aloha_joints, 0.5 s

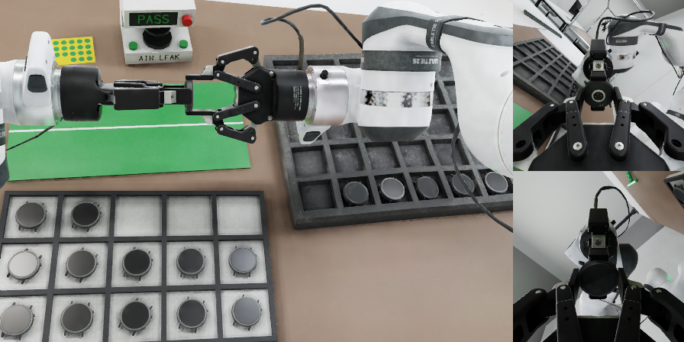R joints 9 12 4 -125 97 98 -2, 498 -24 235, -7 100 0, -70 -4 -71, 46. L joints -19 9 -5 -128 -107 106 94, 497 -11 235, 6 -100 0, -71 -4 71, 46. Camera 3 -1 858, 51 -15 -85, -4 -99 15
[-0.340, 0.153, -0.083, -2.238, -1.870, 1.857, 1.638, 0.52, 0.149, 0.212, 0.073, -2.175, 1.686, 1.703, -0.036, 0.53]

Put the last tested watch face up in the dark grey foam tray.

[-0.332, 0.069, -0.041, -2.289, -1.750, 1.902, 1.571, 0.79, 0.115, 0.155, 0.034, -2.209, 1.579, 1.710, 0.006, 0.07]
